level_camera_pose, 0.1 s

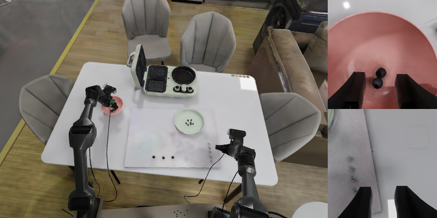R 346 884 371, 9 88 47, 98 0 -20, 23. L -288 976 673, 20 95 23, 86 -6 -51, 31. Camera 1029, 2 83 56, 100 -3 0
R587721343509588547598500480023 L428744418520595523586494449031

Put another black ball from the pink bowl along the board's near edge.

R587721343509588547598500480022 L429750419522595521583493444028
